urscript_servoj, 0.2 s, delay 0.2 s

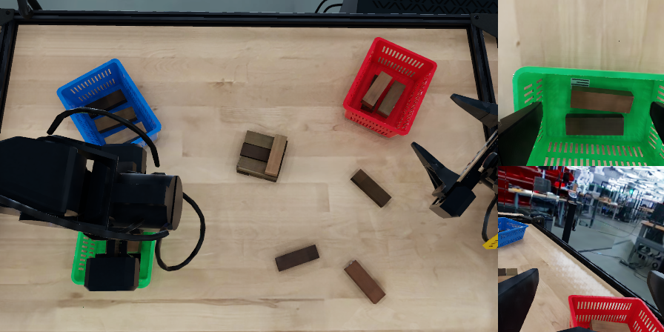R joints 10 9 1 3 52 -9, 100 -256 173, 66 75 -4, 73 -64 22, 80. L joints -4 93 63 -55 0 -4, -19 165 84, 0 -10 -100, -100 0 0, 79. Camera -118 16 708, 29 -3 -96, -1 -100 3
servoj([0.1731, 0.1598, 0.0089, 0.0550, 0.9012, -0.1497]) # right
rq_move(0) # right
servoj([-0.0663, 1.6147, 1.1064, -0.9655, -0.0059, -0.0689]) # left
rq_move(3) # left

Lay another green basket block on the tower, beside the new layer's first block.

servoj([-0.0906, 1.5822, 1.0698, -0.9712, -0.0007, -0.0225]) # left
rq_move(1) # left
